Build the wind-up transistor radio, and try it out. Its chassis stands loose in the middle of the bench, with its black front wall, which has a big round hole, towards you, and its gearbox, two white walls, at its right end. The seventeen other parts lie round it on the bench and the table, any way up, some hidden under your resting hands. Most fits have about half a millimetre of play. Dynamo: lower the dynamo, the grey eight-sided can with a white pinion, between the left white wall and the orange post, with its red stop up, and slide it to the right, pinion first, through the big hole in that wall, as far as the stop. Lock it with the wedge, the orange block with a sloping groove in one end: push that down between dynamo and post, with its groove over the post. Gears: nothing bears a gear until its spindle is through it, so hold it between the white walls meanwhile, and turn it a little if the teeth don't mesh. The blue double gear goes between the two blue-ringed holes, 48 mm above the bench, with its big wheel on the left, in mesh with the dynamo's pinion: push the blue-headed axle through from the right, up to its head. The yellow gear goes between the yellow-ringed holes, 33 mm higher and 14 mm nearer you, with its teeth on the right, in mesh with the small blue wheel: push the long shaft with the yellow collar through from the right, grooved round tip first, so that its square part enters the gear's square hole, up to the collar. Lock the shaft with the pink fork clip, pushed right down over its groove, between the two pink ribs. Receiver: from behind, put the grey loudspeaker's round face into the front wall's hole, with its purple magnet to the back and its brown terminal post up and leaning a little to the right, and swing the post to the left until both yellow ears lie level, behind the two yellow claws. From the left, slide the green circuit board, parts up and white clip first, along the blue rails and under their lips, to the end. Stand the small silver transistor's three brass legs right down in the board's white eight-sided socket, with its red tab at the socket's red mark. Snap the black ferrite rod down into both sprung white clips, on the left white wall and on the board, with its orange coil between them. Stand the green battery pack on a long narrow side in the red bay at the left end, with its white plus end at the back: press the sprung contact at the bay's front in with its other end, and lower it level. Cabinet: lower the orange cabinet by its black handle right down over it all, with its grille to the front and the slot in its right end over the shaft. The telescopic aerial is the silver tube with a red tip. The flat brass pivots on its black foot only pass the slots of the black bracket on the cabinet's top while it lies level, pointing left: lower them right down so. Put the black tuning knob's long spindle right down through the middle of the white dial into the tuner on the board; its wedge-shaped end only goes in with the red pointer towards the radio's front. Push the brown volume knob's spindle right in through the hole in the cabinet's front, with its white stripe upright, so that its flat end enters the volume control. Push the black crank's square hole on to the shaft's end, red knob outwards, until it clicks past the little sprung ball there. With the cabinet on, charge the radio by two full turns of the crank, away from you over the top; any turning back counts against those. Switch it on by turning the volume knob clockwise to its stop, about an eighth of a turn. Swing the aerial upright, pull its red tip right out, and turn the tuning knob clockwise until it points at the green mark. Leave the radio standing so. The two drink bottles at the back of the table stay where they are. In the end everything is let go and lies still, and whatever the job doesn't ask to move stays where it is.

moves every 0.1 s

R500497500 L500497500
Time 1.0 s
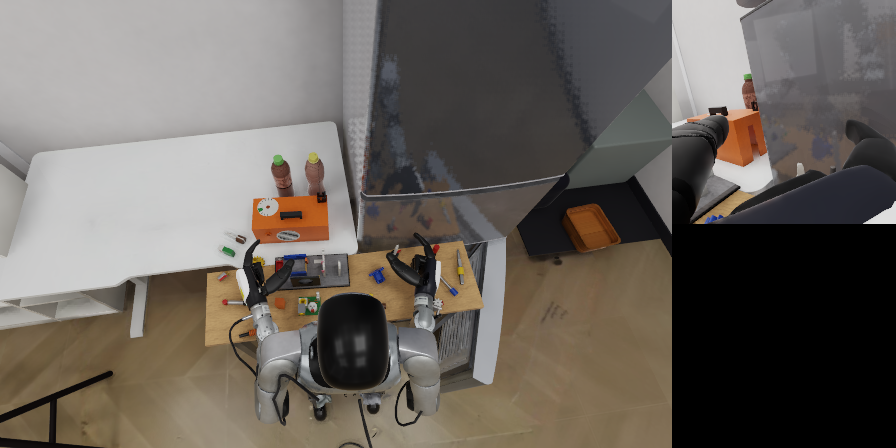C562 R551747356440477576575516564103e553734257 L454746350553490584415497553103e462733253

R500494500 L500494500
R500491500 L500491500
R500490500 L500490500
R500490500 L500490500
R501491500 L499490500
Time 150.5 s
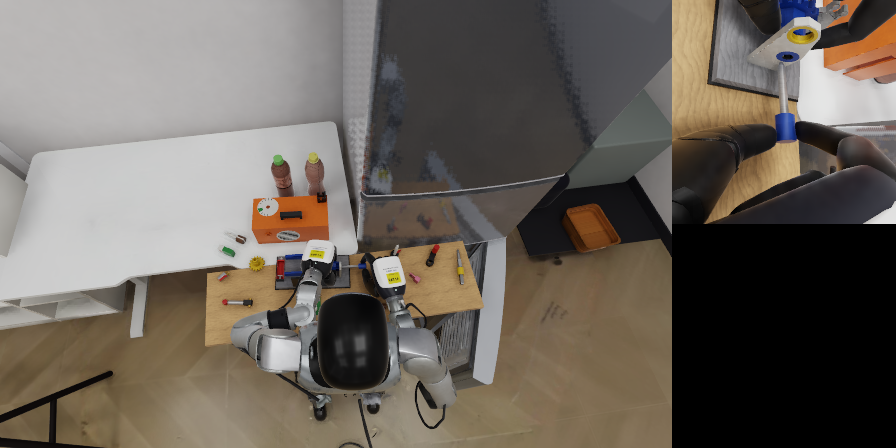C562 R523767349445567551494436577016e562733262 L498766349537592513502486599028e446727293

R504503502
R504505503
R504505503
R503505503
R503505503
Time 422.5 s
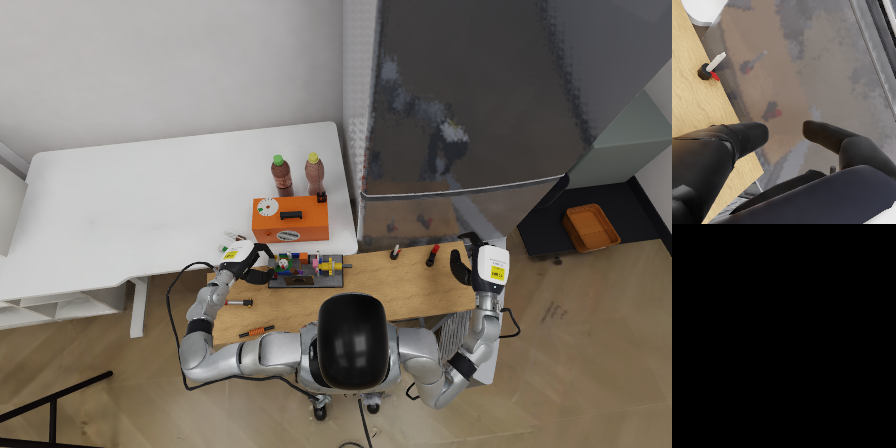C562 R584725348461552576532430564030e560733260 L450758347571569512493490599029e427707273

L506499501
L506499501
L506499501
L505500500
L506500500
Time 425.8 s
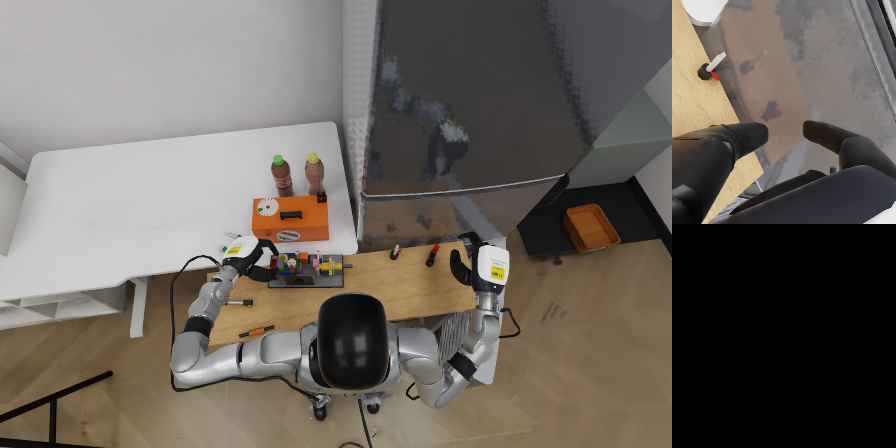C562 R584725348461552576532430564030e560733260 L454749347568572509495492600036e426698272

L480481510492498514500
L474486512490497517500
L467496512488495520500
L463504510487494521500
L458514506486493522500
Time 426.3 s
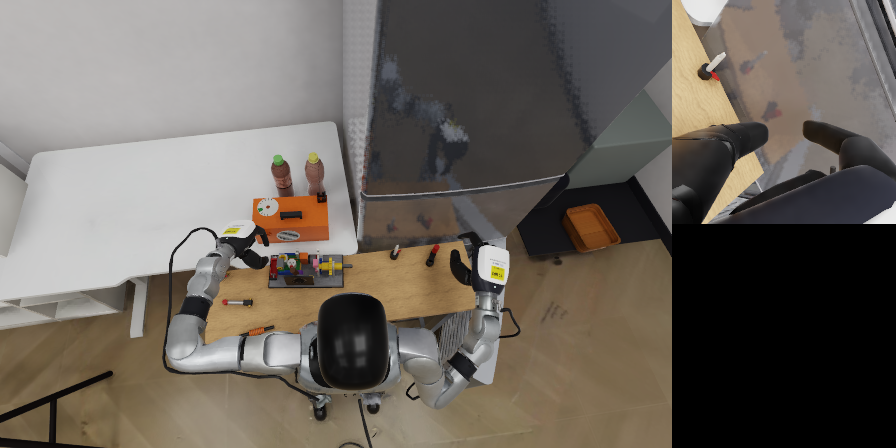C562 R584725348461552576532430564030e560733260 L447743352549587498496504600036e425691278

L453519504485491523500
L448521501486489524500
L448520500487489524500
L448517499489488524500
L448514500491487524500
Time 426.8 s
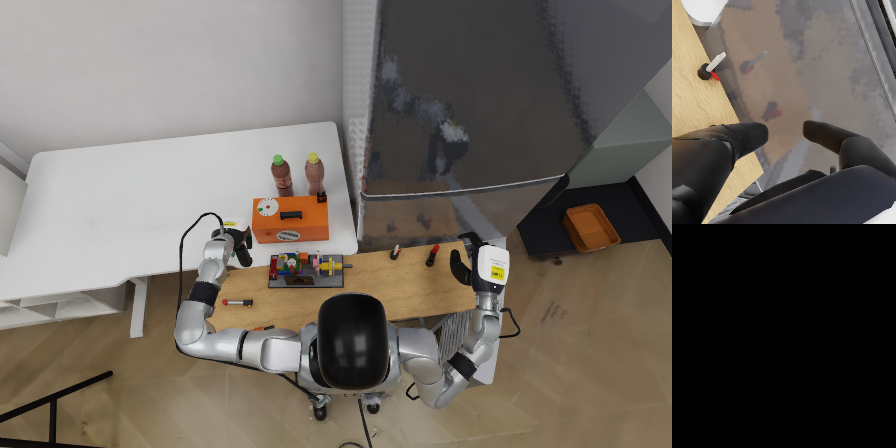C562 R584725348461552576532430564030e560733260 L434750354522596485485519597036e426695286

L448510498493485524500
L449507498494484524500
L452504497497483524500
L455503496498483524500
L459502494501482523500
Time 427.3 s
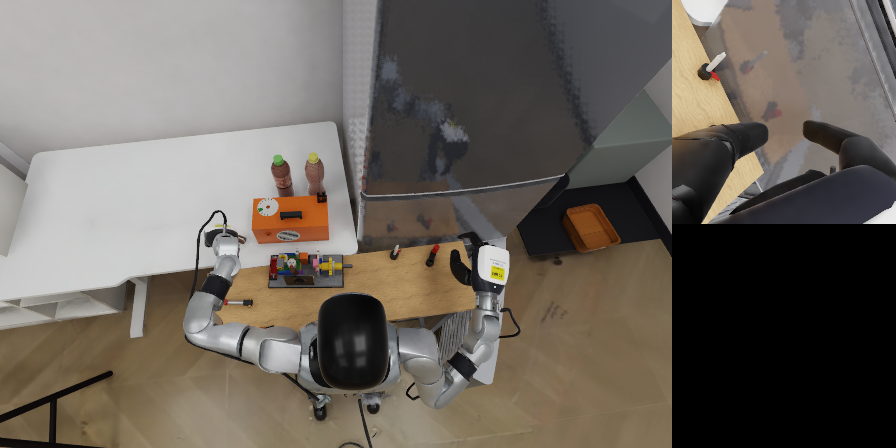C562 R584725348461552576532430564030e560733260 L419755352496597477461520590036e428699292

L465502493504482522500
L469507490507482521500
L474510490509484519500
L479506493507488515500
L483504496506491511500
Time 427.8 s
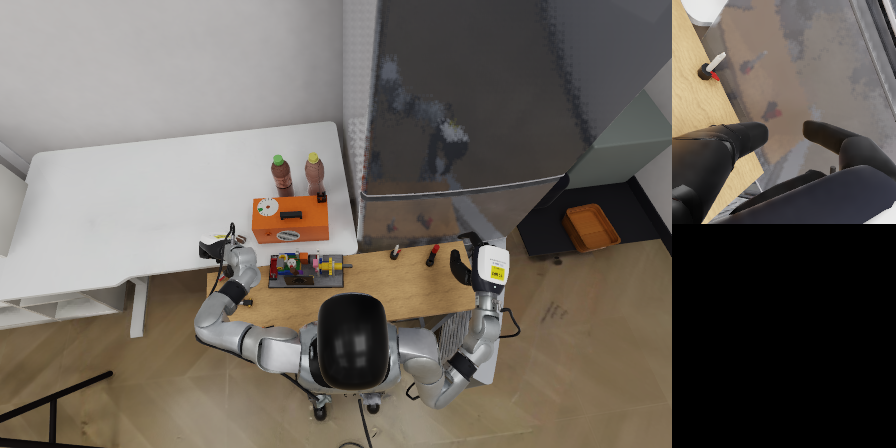C562 R584725348461552576532430564030e560733260 L414762348481596479441506581036e431707294

L485504497505493509500
L486505498505494508500
L486503499505496508500
L486500500504497508500
L488498499502498506500
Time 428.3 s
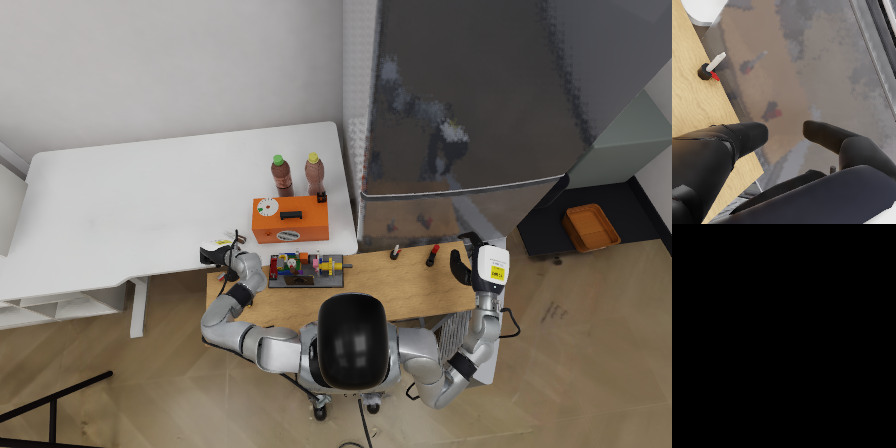C562 R584725348461552576532430564030e560733260 L413767347478596481437501578036e433711294

L491498498501498504500
L493499497500499502500
L494500496
L494499498500499502500
L493496501501499503500
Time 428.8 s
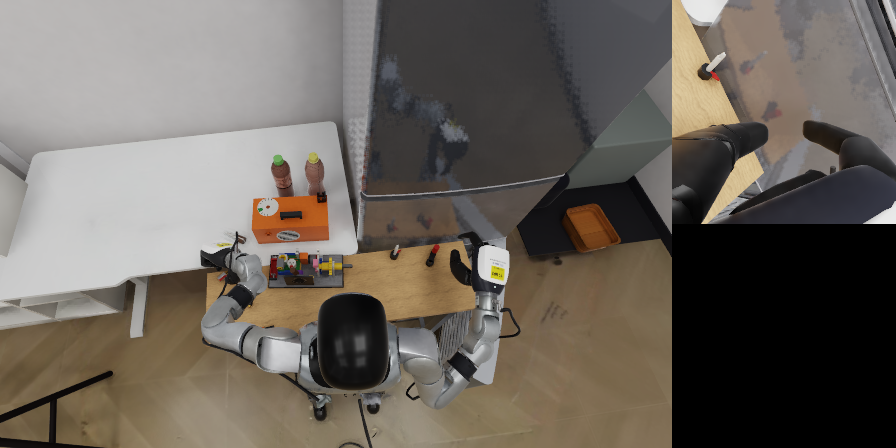C562 R584725348461552576532430564030e560733260 L413769345479596479436503577036e433711294

L492495502501499503500
L492494502501499503500
L491493502502499504500
L491493502502499504500
L492493502502499504500
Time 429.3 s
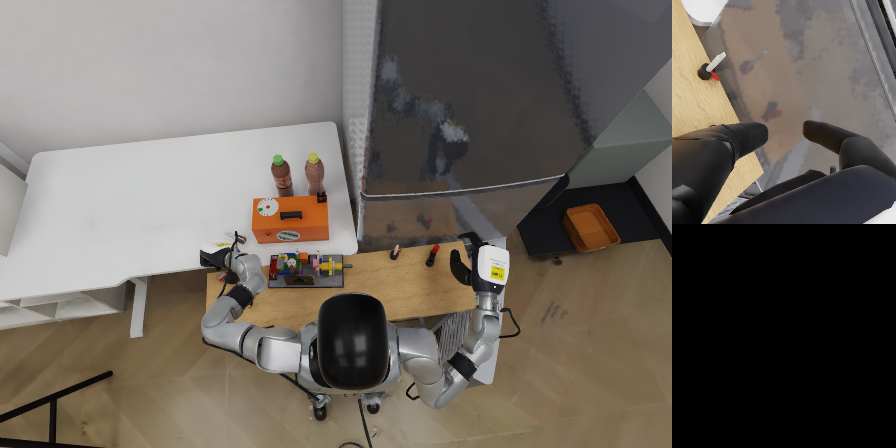C562 R584725348461552576532430564030e560733260 L412768345479595479436502577036e433711294

L494496501
L496498500
L498499500
hold
hold
hold
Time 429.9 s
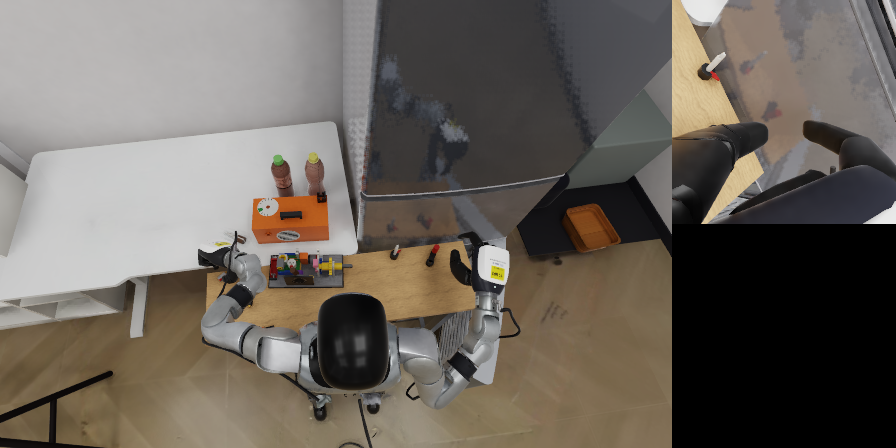C562 R584725348461552576532430564030e560733260 L411767346477595480436500577036e433710294

L500494502500506500494
L500488504500512500494
L503485509500519499500
L509486514500523498500
L511488516500524498500
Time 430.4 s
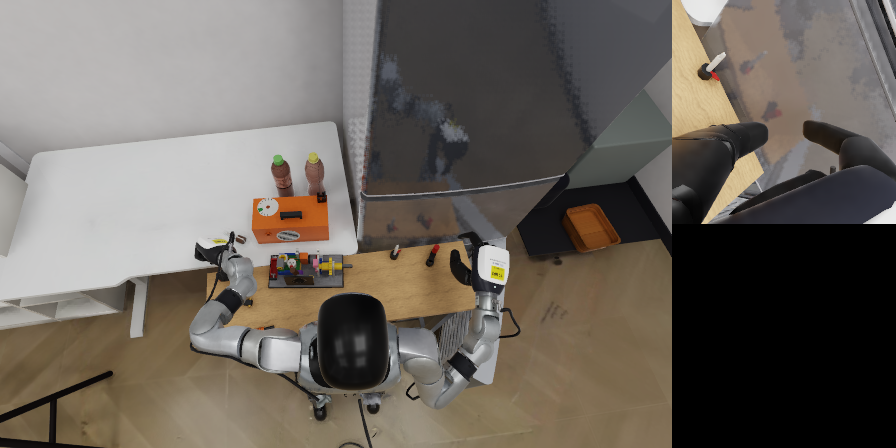C562 R584725348461552576532430564030e560733260 L409762347470594485453499588036e429705289

L511489516500524498500
L511492515500524497500
L510492513500524497500
L511493512500524497500
L512494511500523497500
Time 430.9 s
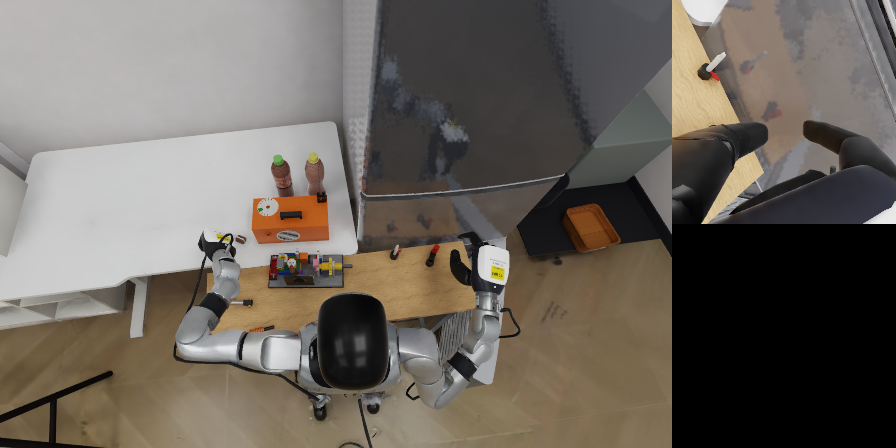C562 R584725348461552576532430564030e560733260 L410758352467594495486500599036e426696283

L511496509500523497500
L508497507500522497500
L508497505500522497500
L509498503500521497500
L509500501501521497500
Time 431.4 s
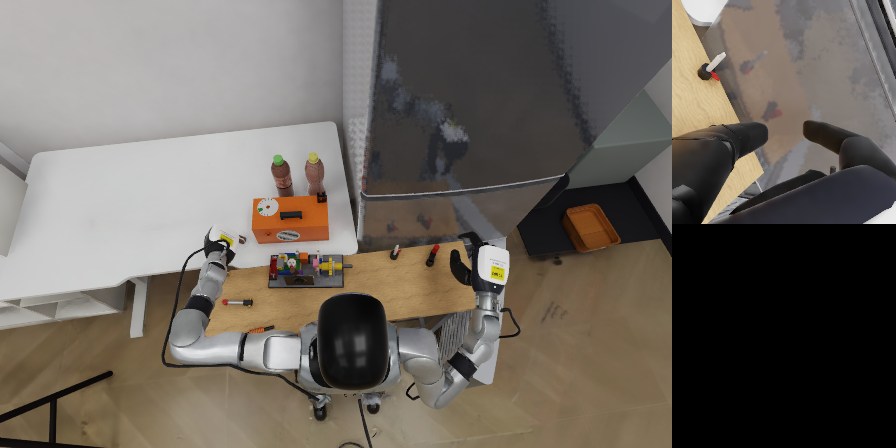C562 R584725348461552576532430564031e560733260 L412757353468594506521501598036e425691281

L508500500501522498500
L508502497501522498500
L508503494500522498500
L508505492500521498500
L507506491499521498500
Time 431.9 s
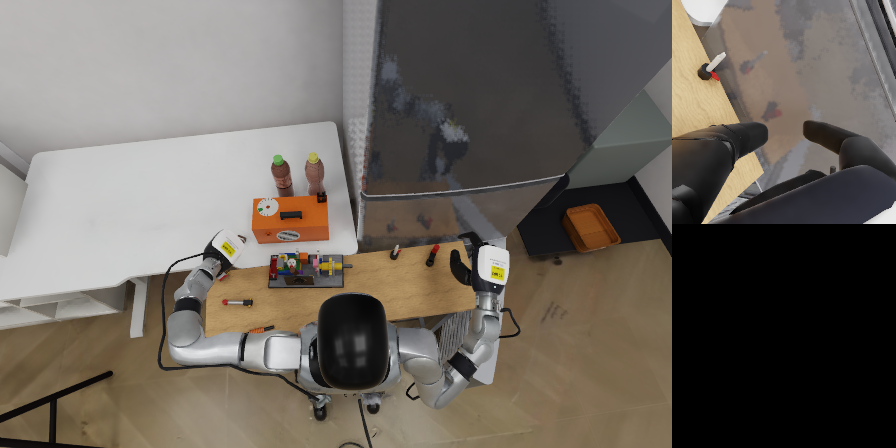C562 R584725348461552576532430564031e560733260 L414758351471594517553501585036e425690281

L507508490500521497500
L508509489500521497500
L507512487499521497500
L506512488499519498500
L504510490499513498500
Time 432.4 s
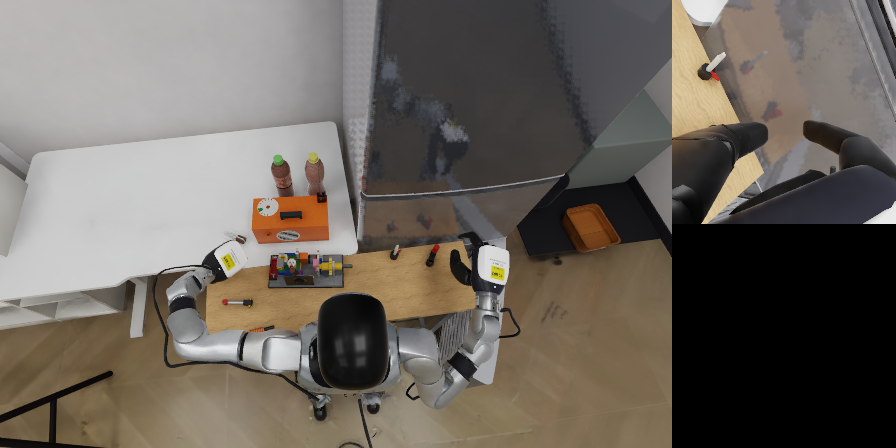C562 R584725348461552576532430564031e560733260 L416763347478594525578502562036e426694284

L502509491500509498500
L503507496501508497500
L503507498501507497500
L501506499501506497500
L503504499500504497500
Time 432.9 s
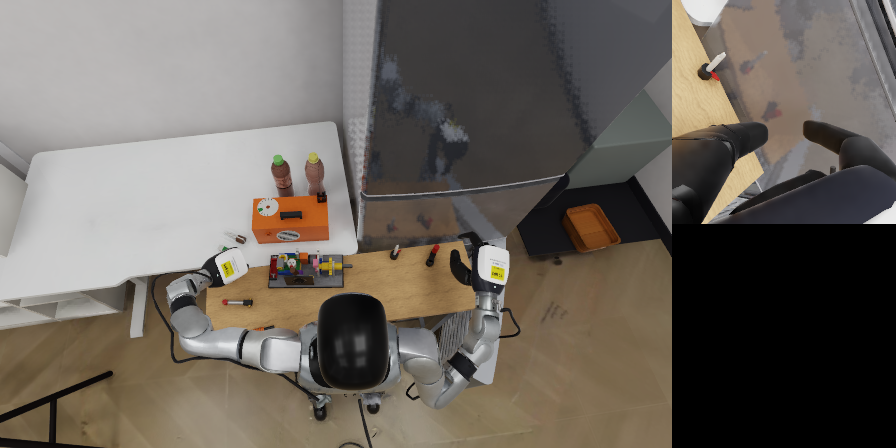C562 R584725348461552576532430564031e560733260 L416767345482594527586502550036e427698286

L506503499500503498500
L507502499500502498500
L508501501501501497500
L506500502501499497500
L506498503501498496500
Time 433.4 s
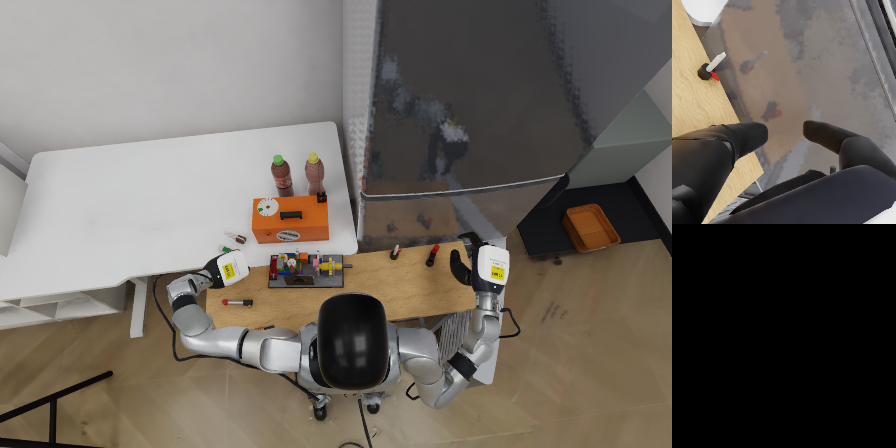C562 R584725348461552576532430564031e560733260 L417768345481595527588504547036e427699287

L505497503501498496500
L504497503501498496500
L504498502501498496500
L503498502501498497500
L503498502501498497500
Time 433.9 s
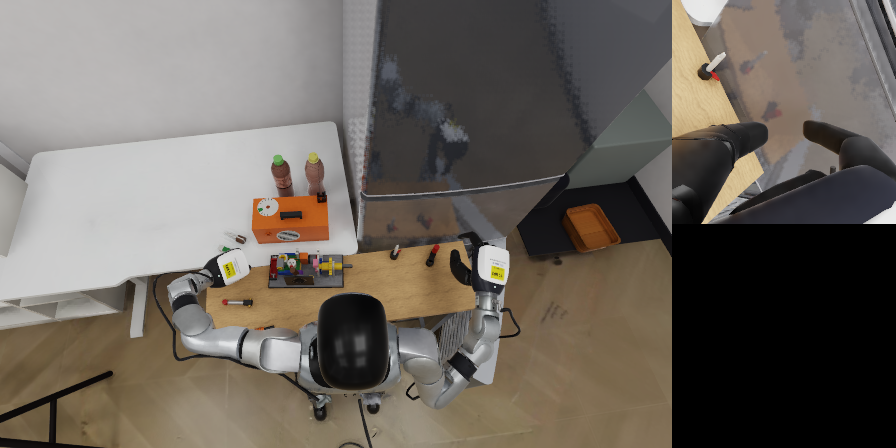C562 R584725348461552576532430564031e560733260 L418767345483595527588502548036e427699288

hold
hold
hold
hold
L500497500498496499505
L500493499496493498505
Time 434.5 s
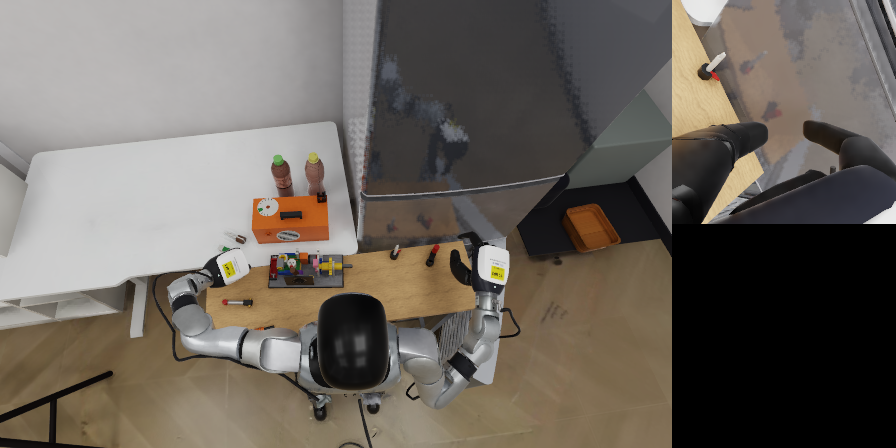C562 R584725348461552576532430564031e560733260 L418767345484595525586501551036e427698287

L500491497493487496500
L502491495490484494500
L503493493489482493500
L503494491488482493500
L503495491489482493500
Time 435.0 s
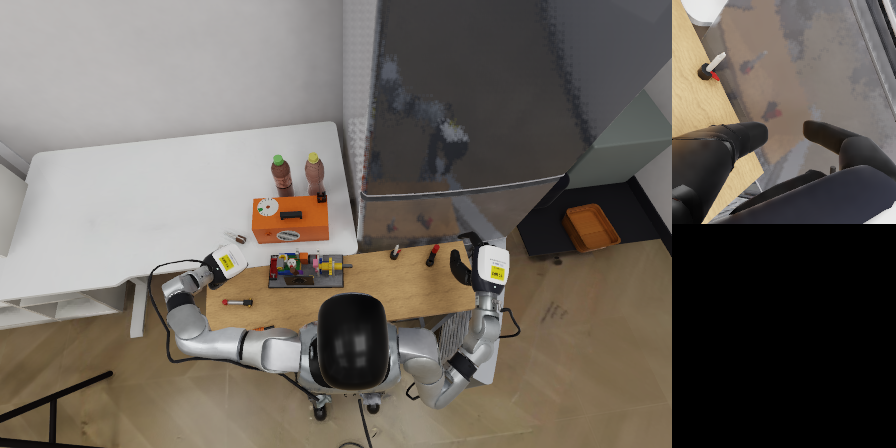C562 R584725348461552576532430564031e560733260 L418764341487599506572505570036e426694285

L503495490489481493500
L503496490489481493500
L504495490489481493500
L504497490489482493500
L503497489489481493500
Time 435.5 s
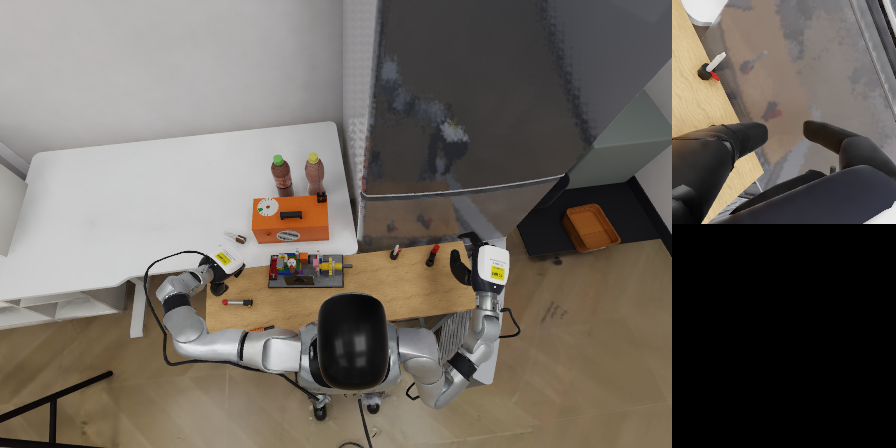C562 R584725348461552576532430564031e560733260 L419764336497599486550513585036e426692284

L503497490489481493500
L502497490489481493500
L502498490490481493500
L501499489489481493500
L499500490489481495500
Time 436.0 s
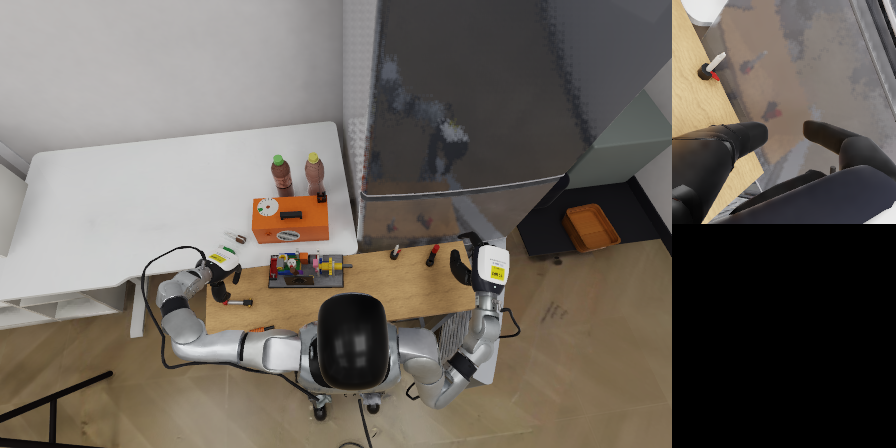C562 R584725348461552576532430564031e560733260 L421763331513595470527525593036e426692283

L501501492490484495500
L500502493493487496500
L501503494494489496500
L501505494493489497500
L500506495493488497500
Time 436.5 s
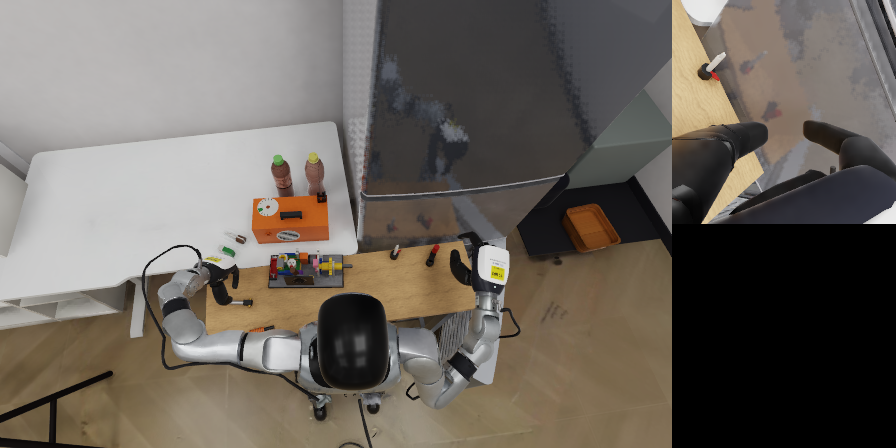C562 R584725348461552576532430564031e560733260 L421764328525590463511535593036e426692283

L500506496494490498500
L501503498497494499500
L500502499
hold
hold
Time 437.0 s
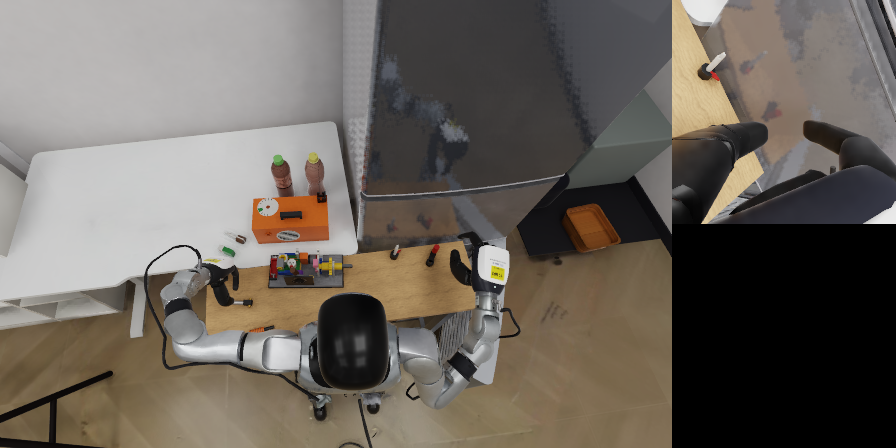C562 R584725348461552576532430564031e560733260 L422766328529588462505538592036e426693283

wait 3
L502505497500506501500
L504510495500511501500
L503509495500510501500
L502509495500507501500
L502508495501504501500
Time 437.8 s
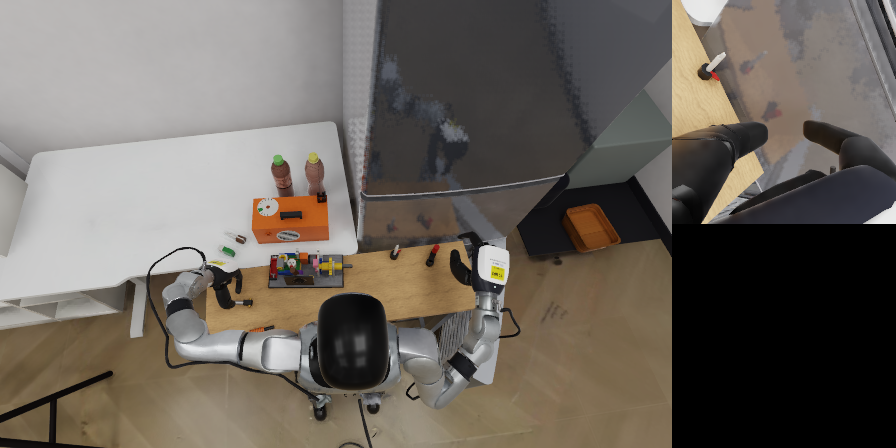C562 R584725348461552576532430564031e560733260 L423769326524588460514538591036e426695283

L503509496501504500500
L504508495500504500500
L503508496
L502508497
L502508497
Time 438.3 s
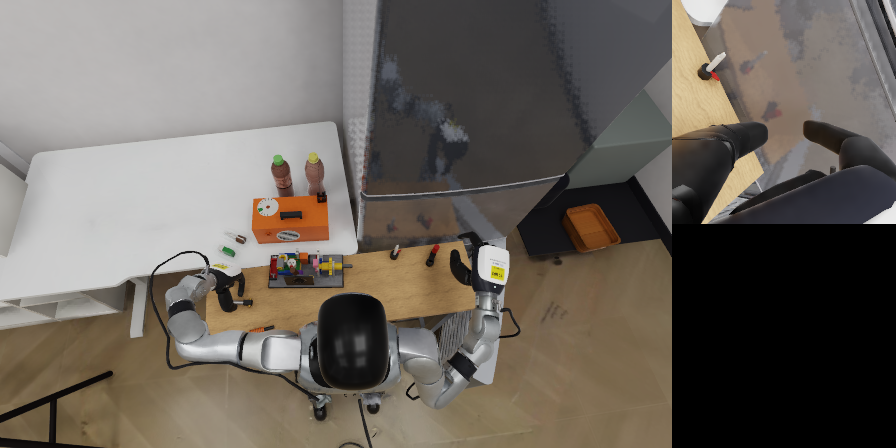C562 R584725348461552576532430564031e560733260 L424772325523588459517538591036e426696283

L502506497
L501504498
L502502499
L501502498
hold
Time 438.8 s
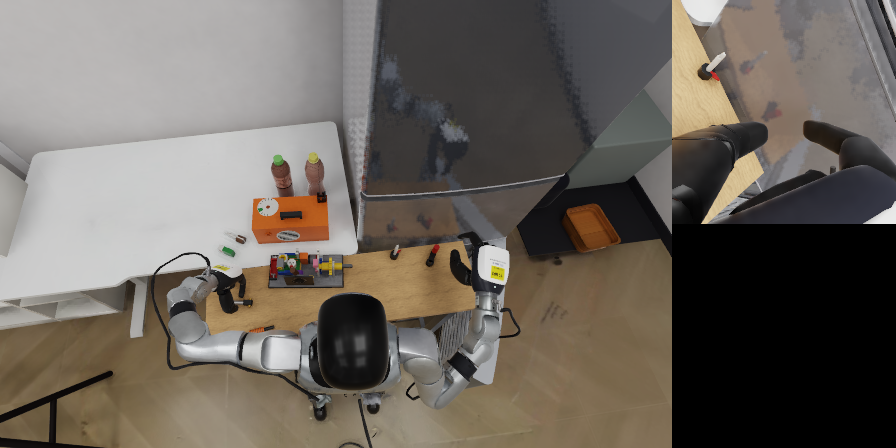C562 R584725348461552576532430564031e560733260 L424773324523588459517538591036e426697283

hold
L500502499500500501488
L500504499500500501488
L500503500500500500495
hold
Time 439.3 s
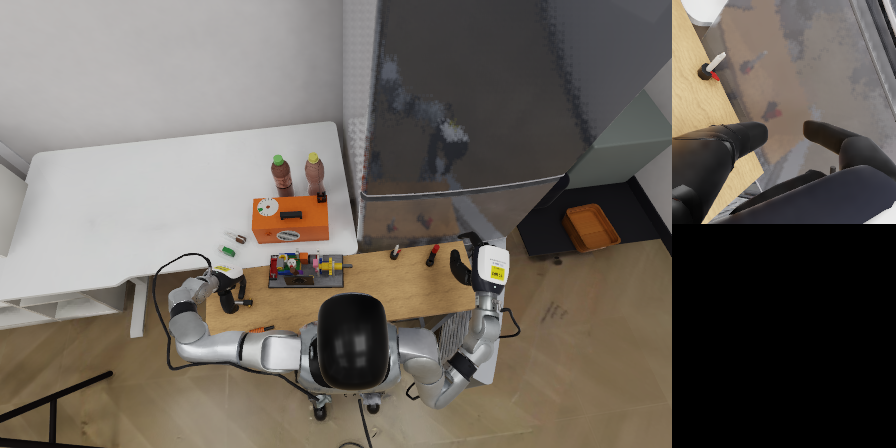C562 R584725348461552576532430564031e560733260 L424774324522588459517538591028e426697283

hold
hold
hold
hold
L500500500500500500477
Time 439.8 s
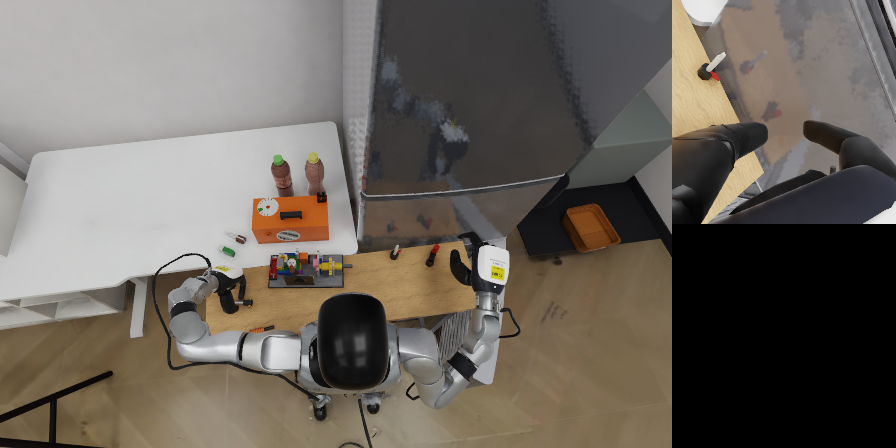C562 R584725348461552576532430564031e560733260 L424774324523588459517538591018e426697283

L500500500500500500477
hold
hold
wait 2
L500500500500500500536
L500500500500500500536
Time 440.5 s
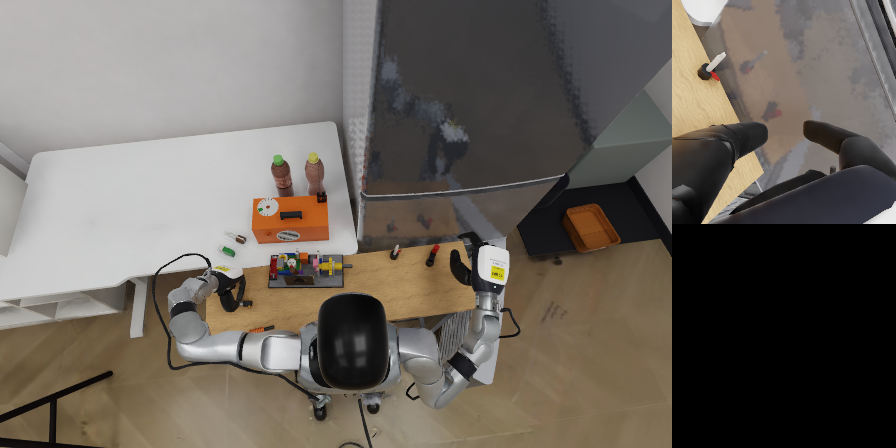C562 R584725348461552576532430564031e560733260 L424774324523588459517538591017e426697283

L500500500500500500524
L500500500500500500506
L499495502500500500505
L498491504500500500505
L497487505
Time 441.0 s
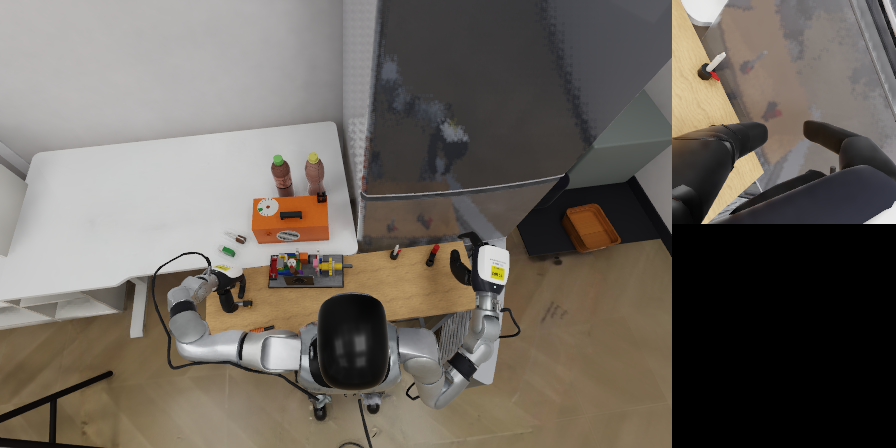C562 R584725348461552576532430564031e560733260 L424773324522588458518538591029e426697283

L496485507
L496484507
L496485507
L496485507
L496485507
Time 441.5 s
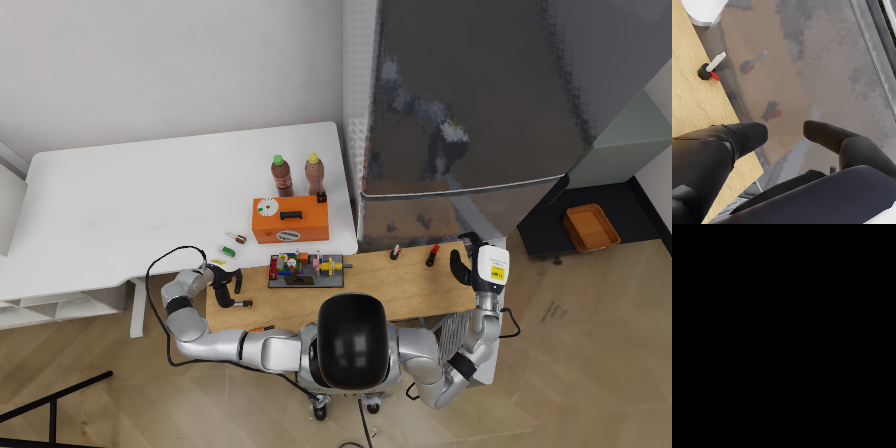C562 R584725348461552576532430564031e560733260 L422767326522588458518539591029e426695285

L498484509502499499500
L499484511503499499500
L501480518505500499500
L503477523506500498500
L507476530508500498500
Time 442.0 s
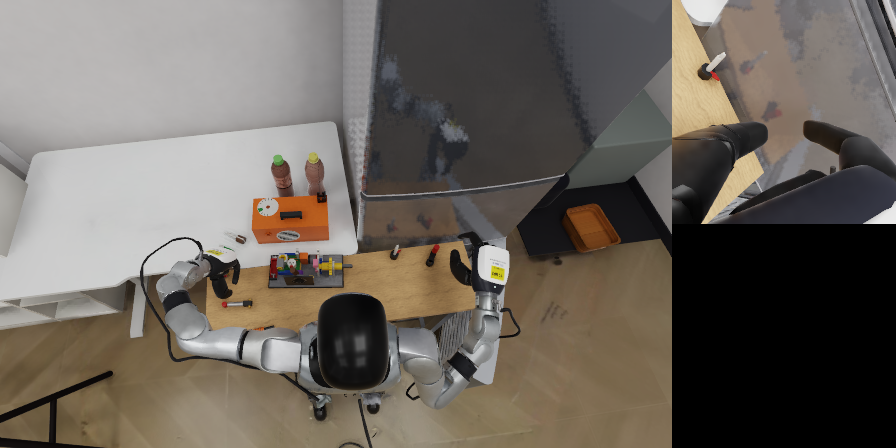C562 R584725348461552576532430564031e560733260 L422760333522590462518534592029e426694287

L511477534510500497500
L513477536511501497500
L511483527509501498500
L513485528510500498500
L515485531511500498500
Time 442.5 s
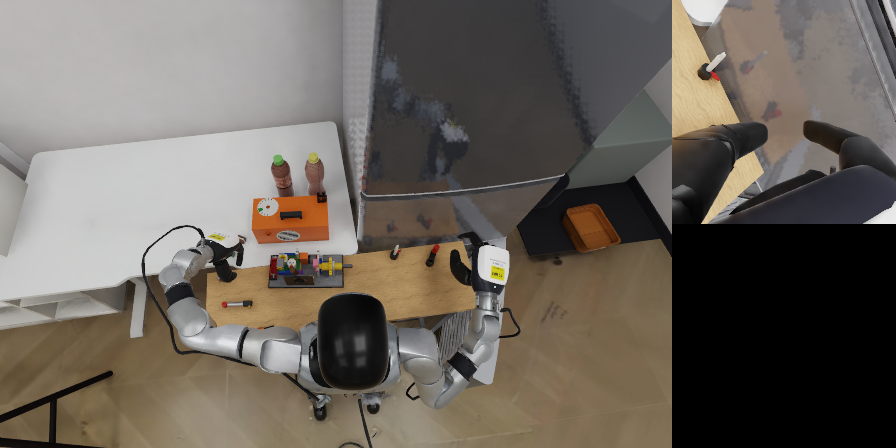C562 R584725348461552576532430564031e560733260 L426754344524594474519522596029e427694289

L520481539514501497500
L517484531512502498500
L518482530513501498500
L521479532514502498500
L525475536516502497500
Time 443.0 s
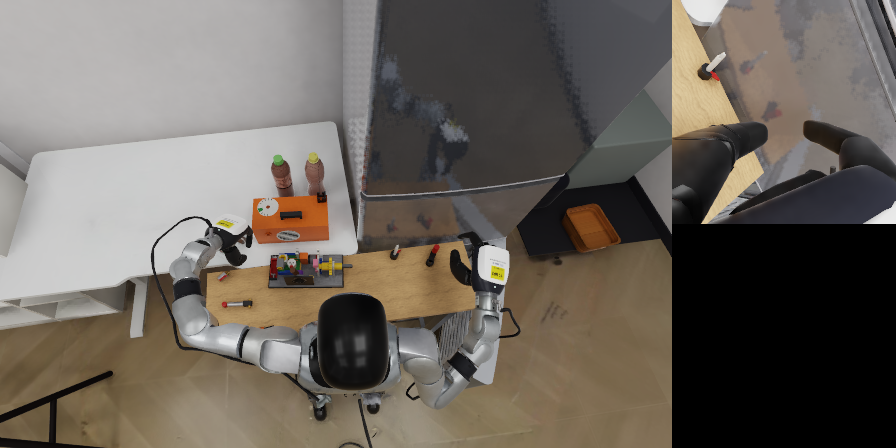C562 R584725348461552576532430564031e560733260 L433749356525596489521506597029e427695290

L519479529513501498500
L524473533516501497500
L530466538520502496500
L535458541524502495500
L536452541526501494500
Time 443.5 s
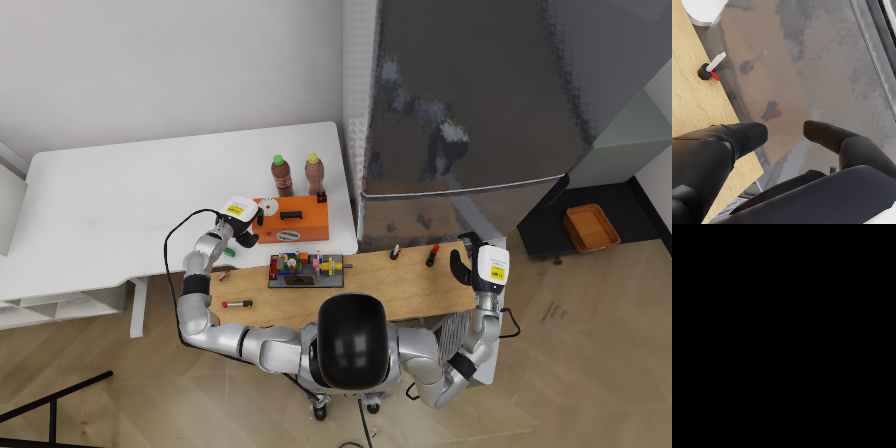C562 R584725348461552576532430564031e560733260 L442740370529595511522482596029e427696291

L535446537527501494500
L535441533528501494500
L532438526528501493500
L530435522527500493500
L527433515527500492500
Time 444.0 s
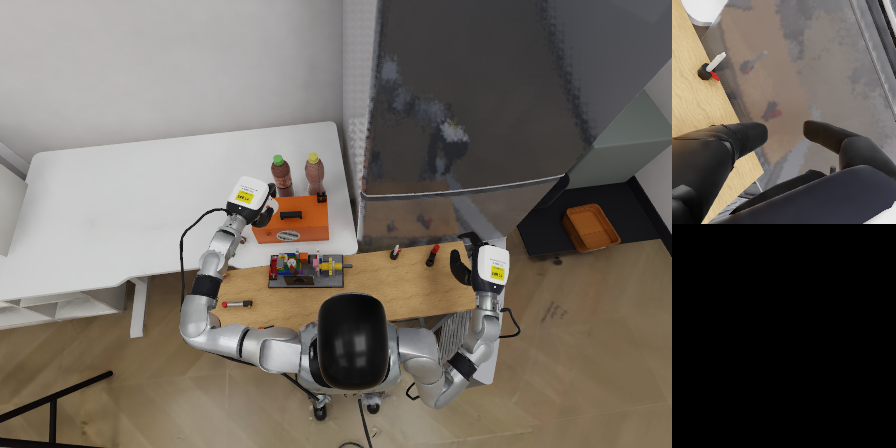C562 R584725348461552576532430564031e560733260 L455721381536583543519448584029e427697290

L524433510527499492500
L519434501527499491500
L515434497527498490500
L508439488526498489500
L503443483525497487500
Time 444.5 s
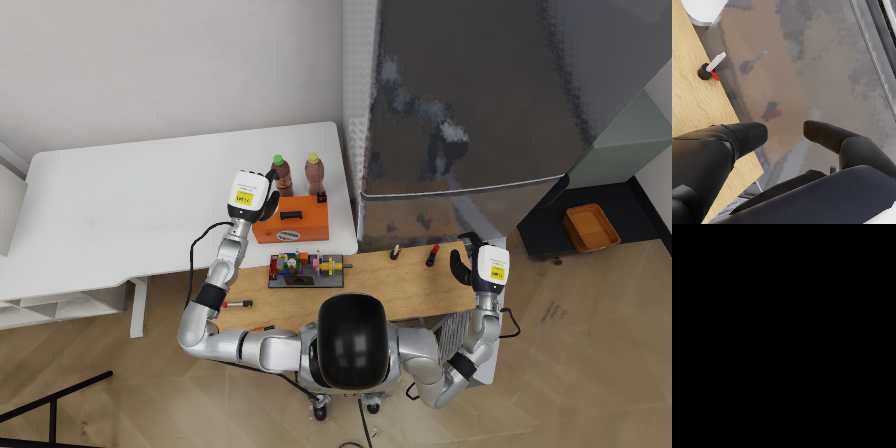C562 R584725348461552576532430564031e560733260 L460702380544560567507423564029e426698285

L492460475521496486500
L485472470518495486500
L485478474515495489500
L486482476512496492500
L484492477508496493500
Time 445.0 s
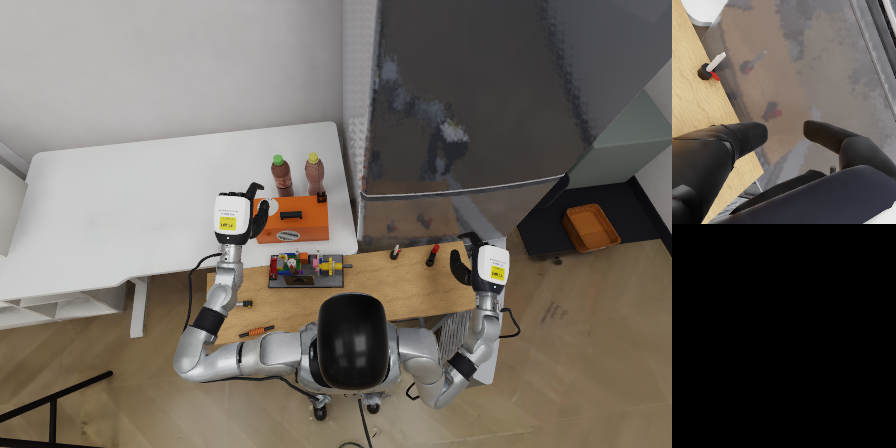C562 R584725348461552576532430564031e560733260 L452701370545541579486416552029e426701272

L481504475505495493500
L488498481505497495500
L488500481504497497500
L487505478502497498500
L483511474501495497500
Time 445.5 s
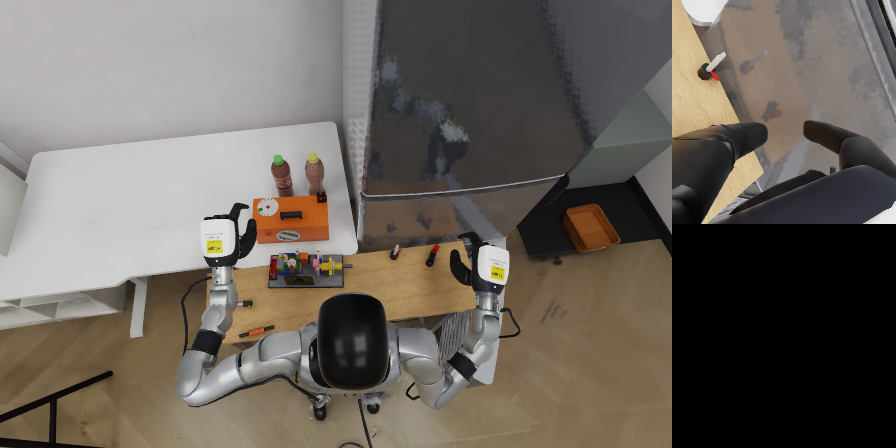C562 R584725348461552576532430564031e560733260 L442709360541539583473419551029e428703261

L489504481502497498500
L489503480502497499500
L487507477500496499500
L481513472498494498500
L486507479500496499500
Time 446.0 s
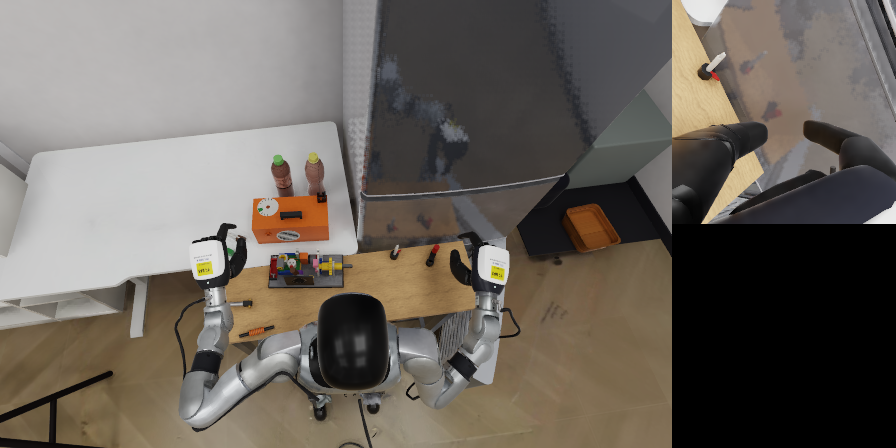C562 R584725348461552576532430564031e560733260 L435716350535540585464422552029e432703251

L487505478500496499500
L485507474499495500500
L481511469497493499500
L487505477499495500500
L487504476498495500500
